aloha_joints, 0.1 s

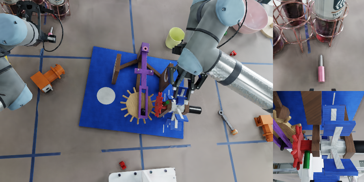R joints 43 -35 78 -166 160 8, 359 -112 206, -83 16 -53, -18 -98 -1, 41. L joints -47 -110 -84 -133 -98 -51, 643 373 86, 49 -8 -87, -16 -99 0, 32. Camera 152 199 850, 32 -22 -92, -8 -98 20
[-0.821, -1.915, -1.458, -2.328, -1.714, -0.896, 0.37, 0.744, -0.619, 1.354, -2.898, 2.798, 0.147, 0.47]

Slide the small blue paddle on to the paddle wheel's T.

[-0.821, -1.915, -1.458, -2.328, -1.714, -0.896, 0.37, 0.747, -0.629, 1.364, -2.906, 2.796, 0.138, 0.02]
